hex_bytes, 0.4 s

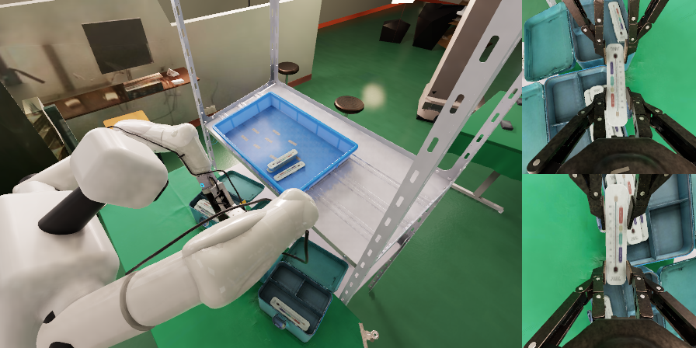R -10 848 395, -19 96 20, 73 0 68, 30. L -57 844 445, 43 77 -46, -73 0 -68, 30. Camera 1047, 0 72 69, 100 0 0

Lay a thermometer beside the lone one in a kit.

7FE801803800800800CC8807804802800800800903
